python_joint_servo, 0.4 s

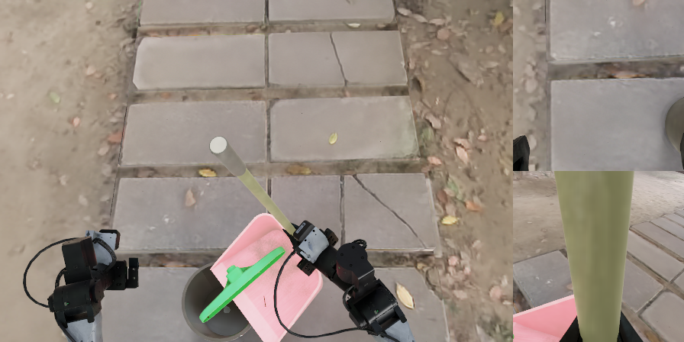R joints 32 75 86 -25 -13 -17, 327 -58 439, 68 69 -24, 73 -64 23, 16. L joints 13 79 105 -87 7 12, 278 355 321, 48 -1 -88, -1 -100 1, 98. Camera 1 -3 1420, 43 2 -90, 1 -100 -2
right.servo_j([0.565, 1.304, 1.494, -0.436, -0.218, -0.292])
right.gripper.move(0.016)
left.servo_j([0.228, 1.387, 1.832, -1.525, 0.116, 0.203])
left.gripper.move(0.098)

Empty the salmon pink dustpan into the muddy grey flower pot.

right.servo_j([0.705, 1.334, 1.616, -0.482, 0.014, -0.410])
right.gripper.move(0.000)
